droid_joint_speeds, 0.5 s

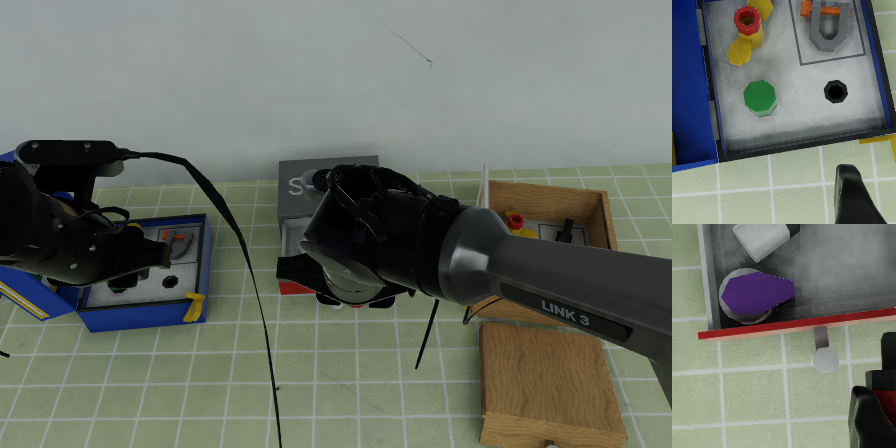R joints 51 123 -100 -23 57 66, 371 35 96, 41 -1 -91, -9 -100 -4, 22. L joints -5 86 -58 -2 36 2, 367 264 151, 47 -4 -88, -9 -100 0, 32. Camera 24 42 581, 67 2 -74, -1 -100 -4

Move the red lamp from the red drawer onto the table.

[0.47, -0.03, 0.63, -0.49, -0.13, 1.16, 0.83, 0.00, 0.00, 0.00, 0.00, 0.00, 0.00, 0.69]
